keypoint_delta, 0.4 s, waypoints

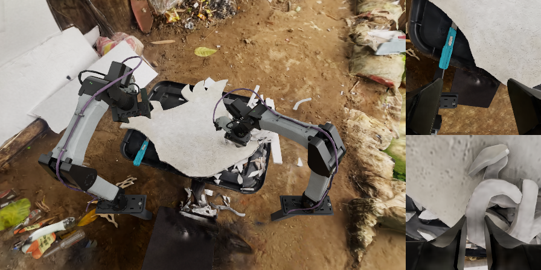R 139 879 407, -32 95 2, 27 7 96, 22. L -271 702 441, 8 93 35, 98 -13 12, 87. Camera 961, -2 89 46, 100 2 0

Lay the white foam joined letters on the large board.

R482443485511504528496498491 L561529518501501498508510472
